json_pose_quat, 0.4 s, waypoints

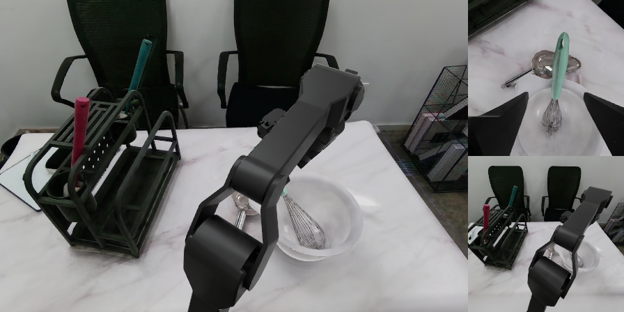R 344 200 211, 1 39 -92, 98 19 9, 72. Camera 36 -80 642, 40 59 -70, 84 -55 1
{"arm": {"position": [0.344, 0.200, 0.211], "rotation": [0.122, -0.618, -0.760, -0.160], "gripper": 0.072}}

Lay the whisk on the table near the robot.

{"arm": {"position": [0.348, 0.216, 0.199], "rotation": [0.124, -0.622, -0.758, -0.155], "gripper": 0.057}}
